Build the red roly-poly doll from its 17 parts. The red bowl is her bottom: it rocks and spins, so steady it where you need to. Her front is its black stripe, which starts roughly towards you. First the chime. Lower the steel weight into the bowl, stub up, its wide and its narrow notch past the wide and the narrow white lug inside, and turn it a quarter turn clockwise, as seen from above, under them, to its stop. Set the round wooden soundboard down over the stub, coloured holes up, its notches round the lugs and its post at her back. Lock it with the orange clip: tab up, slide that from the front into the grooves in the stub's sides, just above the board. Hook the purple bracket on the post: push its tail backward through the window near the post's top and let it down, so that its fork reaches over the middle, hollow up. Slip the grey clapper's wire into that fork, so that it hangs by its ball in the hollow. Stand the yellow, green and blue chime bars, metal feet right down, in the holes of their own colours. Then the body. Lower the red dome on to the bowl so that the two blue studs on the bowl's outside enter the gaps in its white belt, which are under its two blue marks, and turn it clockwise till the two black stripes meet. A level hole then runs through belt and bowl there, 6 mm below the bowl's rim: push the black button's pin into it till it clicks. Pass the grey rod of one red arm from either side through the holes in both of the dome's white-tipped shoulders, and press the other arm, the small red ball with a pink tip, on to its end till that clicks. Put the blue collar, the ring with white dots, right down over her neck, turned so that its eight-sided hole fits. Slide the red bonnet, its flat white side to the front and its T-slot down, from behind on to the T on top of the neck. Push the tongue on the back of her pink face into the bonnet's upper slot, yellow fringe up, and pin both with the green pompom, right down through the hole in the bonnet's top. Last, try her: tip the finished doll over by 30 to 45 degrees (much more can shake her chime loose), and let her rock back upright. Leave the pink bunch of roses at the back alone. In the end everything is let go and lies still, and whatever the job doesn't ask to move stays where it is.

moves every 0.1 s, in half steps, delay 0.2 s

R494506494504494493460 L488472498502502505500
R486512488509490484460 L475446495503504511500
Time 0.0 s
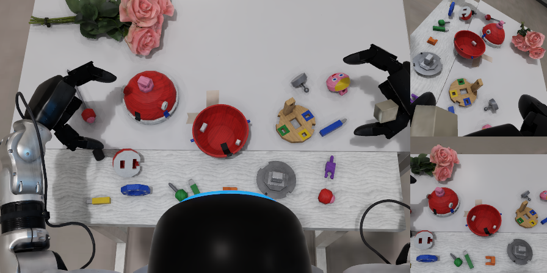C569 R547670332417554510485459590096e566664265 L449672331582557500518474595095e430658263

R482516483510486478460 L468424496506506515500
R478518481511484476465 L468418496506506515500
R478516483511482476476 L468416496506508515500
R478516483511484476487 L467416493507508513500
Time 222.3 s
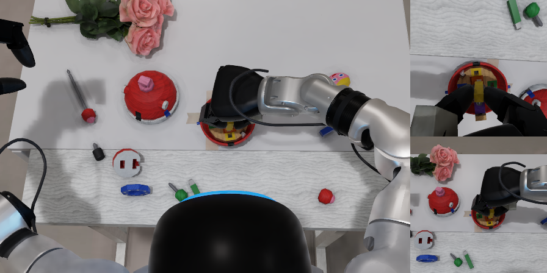C569 R499686329495600501400495495009e551637299 L431632328561579495539475589019e425641277

R500512500500492491494
R502504501
hold
hold
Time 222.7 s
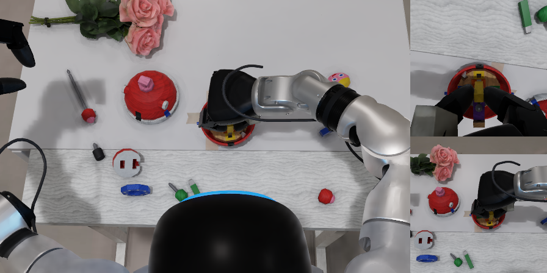C569 R499688329501600501401501489009e547637300 L431632328561579495539475589019e425641277

hold
hold
hold
hold
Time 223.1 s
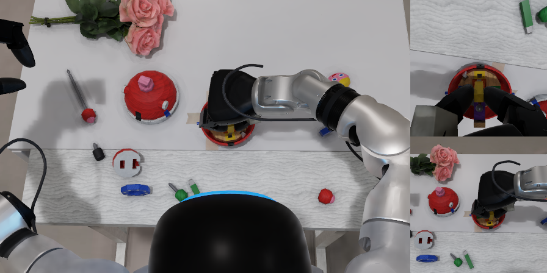C569 R499688329502600501401502489009e547637300 L431632328561579495539475589019e425641277

hold
R497500501
R496500500
R497506501
R498512499
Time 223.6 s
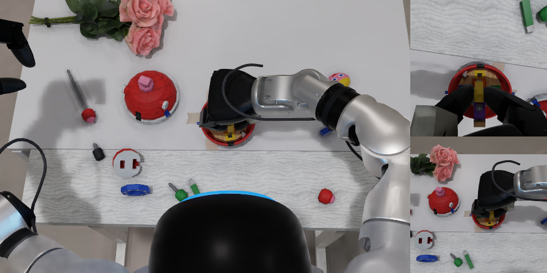C569 R499688329502600501401502489009e547637300 L431632328561579495539475589019e425641277

R500516500
R503520499
R503518502
R503514502
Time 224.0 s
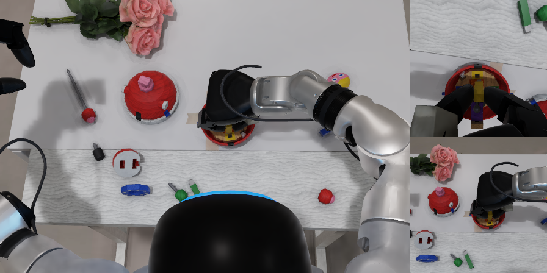C569 R498690329501600501401501489009e546638300 L431632328561579495539475589019e425641277

R503510502
R503508502
R503506504
R503506504
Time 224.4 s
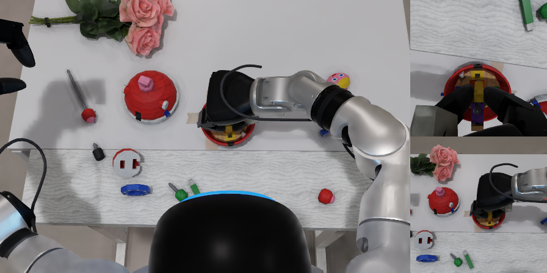C569 R498691330501600501401501489009e545639300 L431632328561579495539475589019e425641277

R503506504
R503504502
R504504500
R504504497
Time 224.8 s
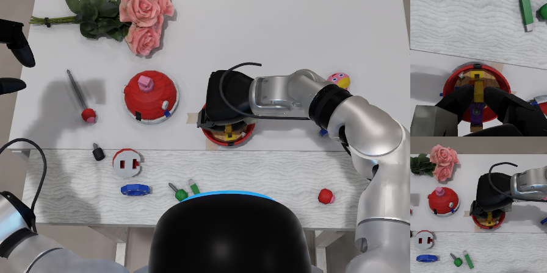C569 R498691330501600500401501488009e544639300 L431632328561579495539475589019e425641277

R505504496
R506504494
R505504496
R503506495
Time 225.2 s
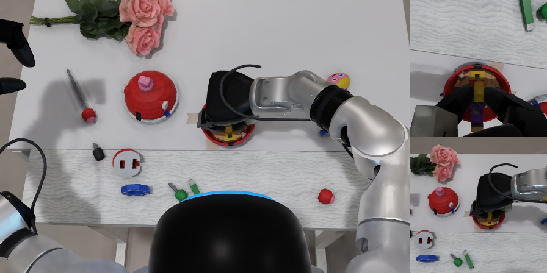C569 R498691330501600501401501489009e545639300 L431632328561579495539475589019e425641277

R502506497
R502504497
R503504499
R501504498
